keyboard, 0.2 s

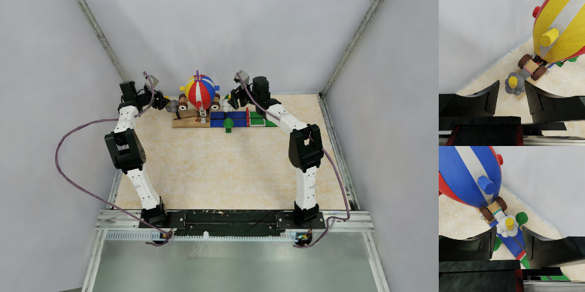R 41 769 709, -69 32 65, 69 1 73, 60. L -308 773 723, 65 31 69, 73 0 -69, 59. Camera 972, -3 87 49, 100 4 0

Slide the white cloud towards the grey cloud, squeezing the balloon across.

R> d17 r30 s15 x1 L> a17 r28 s16
